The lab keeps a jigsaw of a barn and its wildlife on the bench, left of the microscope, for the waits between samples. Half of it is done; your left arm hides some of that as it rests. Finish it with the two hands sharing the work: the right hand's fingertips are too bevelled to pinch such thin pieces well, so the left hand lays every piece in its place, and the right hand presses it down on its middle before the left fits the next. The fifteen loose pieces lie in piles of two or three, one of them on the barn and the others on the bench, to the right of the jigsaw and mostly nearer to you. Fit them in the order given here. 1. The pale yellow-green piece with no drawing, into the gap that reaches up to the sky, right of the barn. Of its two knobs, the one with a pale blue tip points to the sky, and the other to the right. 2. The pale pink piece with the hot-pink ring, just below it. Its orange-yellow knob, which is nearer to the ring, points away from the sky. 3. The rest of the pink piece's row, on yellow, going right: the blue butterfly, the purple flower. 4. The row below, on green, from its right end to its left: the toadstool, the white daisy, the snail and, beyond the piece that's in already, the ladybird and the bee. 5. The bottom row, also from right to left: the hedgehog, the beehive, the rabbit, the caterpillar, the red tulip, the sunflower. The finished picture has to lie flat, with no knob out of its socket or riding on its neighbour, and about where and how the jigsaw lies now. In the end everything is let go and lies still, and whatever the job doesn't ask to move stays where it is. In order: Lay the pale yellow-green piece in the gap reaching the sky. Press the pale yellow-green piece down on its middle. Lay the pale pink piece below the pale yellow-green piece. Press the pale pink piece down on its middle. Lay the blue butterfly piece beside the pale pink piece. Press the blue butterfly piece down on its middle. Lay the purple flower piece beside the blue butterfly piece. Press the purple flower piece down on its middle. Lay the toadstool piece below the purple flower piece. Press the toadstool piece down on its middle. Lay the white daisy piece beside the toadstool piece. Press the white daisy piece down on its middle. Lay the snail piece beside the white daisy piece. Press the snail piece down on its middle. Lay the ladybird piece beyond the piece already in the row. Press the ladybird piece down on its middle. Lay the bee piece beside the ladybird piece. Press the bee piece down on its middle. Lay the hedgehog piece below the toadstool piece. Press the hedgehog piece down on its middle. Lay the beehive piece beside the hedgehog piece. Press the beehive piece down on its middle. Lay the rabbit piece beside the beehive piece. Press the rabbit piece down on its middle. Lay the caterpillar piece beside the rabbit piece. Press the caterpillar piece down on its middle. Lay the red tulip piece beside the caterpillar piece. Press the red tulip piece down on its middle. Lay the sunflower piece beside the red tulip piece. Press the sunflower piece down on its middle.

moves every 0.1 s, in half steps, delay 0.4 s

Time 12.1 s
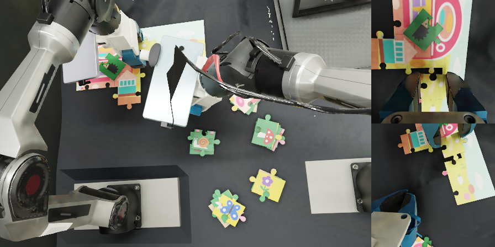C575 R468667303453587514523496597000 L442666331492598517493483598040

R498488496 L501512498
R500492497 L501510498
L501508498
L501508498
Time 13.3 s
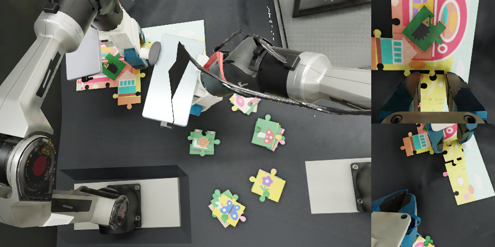C575 R468665302452586514523497597000 L442669331493599512491487599040

L497510500496502499500
L497512500
L498510499496500499500
L500508500
L500506500496498499500
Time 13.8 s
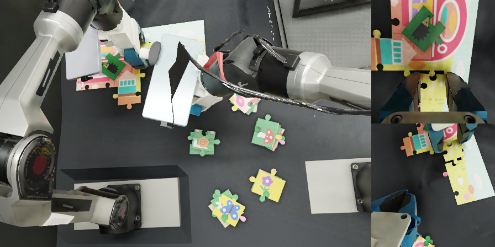C575 R468665302452586514523497597000 L442670331494599512491488599040

L500504497
hold
L498502496
hold
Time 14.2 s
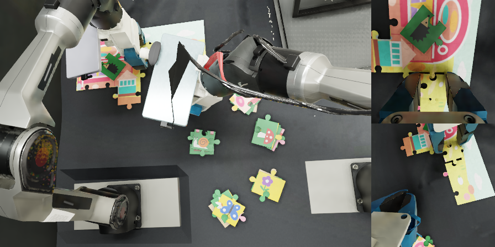C575 R468665302452586514523497597000 L442672331494599510491490599040

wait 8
L503494500506502502500
L507488498510504503500
L506488499510502503500
L503490503509502502500
L501496508504500501500
L498502509500500500500
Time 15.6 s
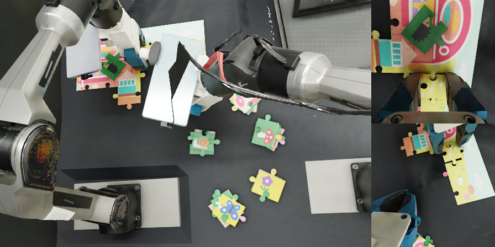C575 R468665302452586514523497597000 L442672330494599508491491599040

L498502509
L498504509498500499500
L499504507
L498502506498500499500
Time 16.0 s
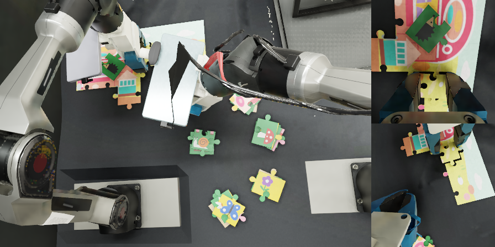C575 R468665302452586514523497597000 L442671329494599509491490599040

hold
hold
hold
L502500501
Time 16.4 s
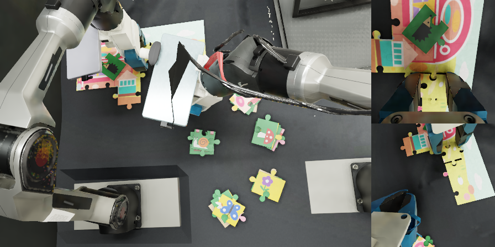C575 R468665302452586514523497597000 L442672331494599509491491599040

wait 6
L500500500500498500514
L500500500500498500507
hold
hold
